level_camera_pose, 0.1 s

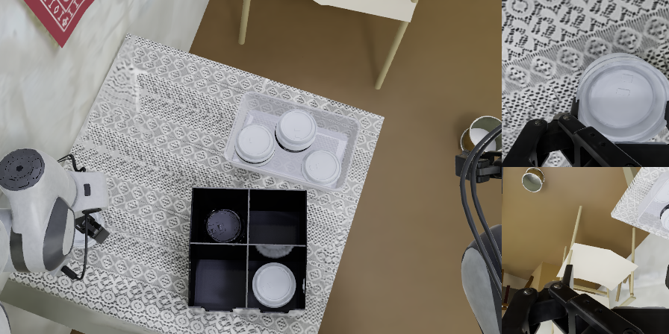R 345 829 294, -2 88 48, -100 2 -8, 88. L -327 1189 279, 0 100 1, -80 0 60, 78. Camera 1221, 0 95 31, 100 0 0
R586707323498588548400502492088 L418797320500600501420500560078

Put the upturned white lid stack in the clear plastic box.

L418797319501600500420501560062
